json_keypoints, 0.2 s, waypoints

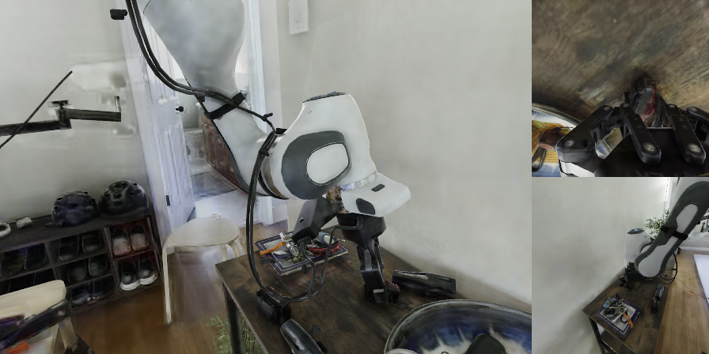R 656 -45 28, 19 -17 -97, 67 74 0, 34. Camera 296 -387 404, 39 86 -32, 90 -44 -7
{"arm": {"points": [632.7, -24.1, 144.0, 637.9, -64.9, 28.1, 674.0, -24.7, 28.1]}}

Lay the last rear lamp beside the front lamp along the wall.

{"arm": {"points": [627.8, -19.3, 206.7, 644.8, -47.2, 90.8, 657.9, -32.0, 90.8]}}
